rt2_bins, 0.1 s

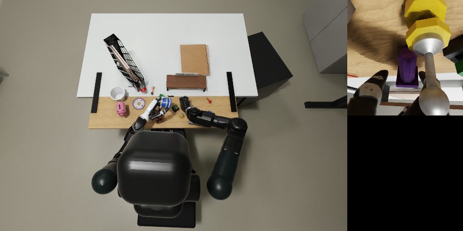R 495 -120 22, 63 -19 -75, 24 97 -5, 45, tips 9 38 211, 15 96 203, -3 55 138, -25 64 135, -47 75 136. L 432 5 163, 19 -91 38, 98 15 -14, 61, tips 5 34 182, 15 144 186, 25 88 133, 47 96 126, 69 107 120. Camera 31 -35 1120, 32 0 -95, 4 -100 1

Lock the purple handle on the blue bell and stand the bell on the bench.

0 128 128 128 128 128 128 140 128 128 128 128 128 128 128 128 128 128 128 128 128 128 128 128 128 128 128 128 128 215 128 128 128 128 128 128 128 128 128 128 128 128 128 128 128
